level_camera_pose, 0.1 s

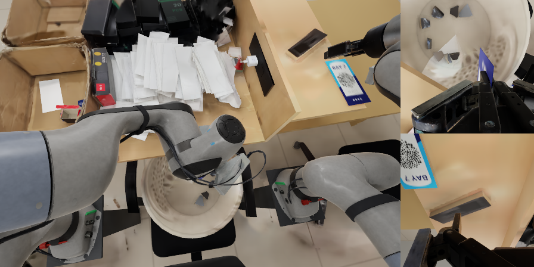R 449 457 431, -6 87 48, -99 2 -15, 88. L 29 706 112, -15 98 -10, -64 -18 -75, 2. Camera 852, 4 94 34, 100 -5 0
R612614358494587548401502485088 L507677278485598490436482425002

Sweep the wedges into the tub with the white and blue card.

L507678278475596489424473441000
